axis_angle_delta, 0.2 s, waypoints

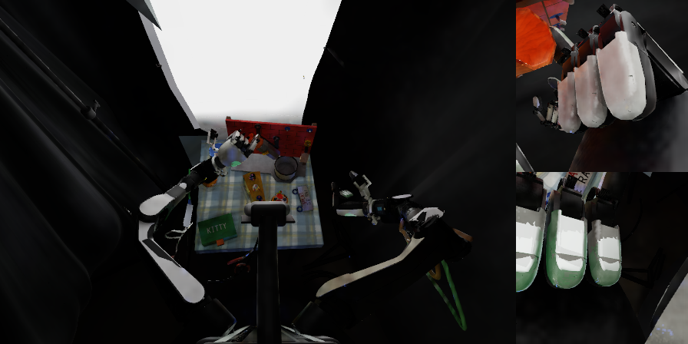R 419 -291 168, 92 -5 -39, 24 -72 65, 58, tips 47 120 71, 59 42 84, 27 85 -5, 45 78 -12, 57 81 -32. L 556 43 232, 45 -79 -42, -18 -54 82, 39, tips 36 -106 74, 40 -43 81, 18 -76 6, 34 -76 -8, 48 -75 -21. Camera -30 3 1076, 47 2 -88, 1 -100 -1

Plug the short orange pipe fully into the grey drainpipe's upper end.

right position: 0.0 0.0 0.0; rotation: 0.88 0.13 0.46 0.1; gripper: 6.3; thumb: 0.0 -0.1 0.0; index: 0.0 0.1 0.0
left position: 0.0 -0.1 0.3; rotation: 0.98 -0.03 -0.21 2.2; gripper: 0.0; thumb: 0.0 0.0 0.0; index: 0.0 0.0 0.0
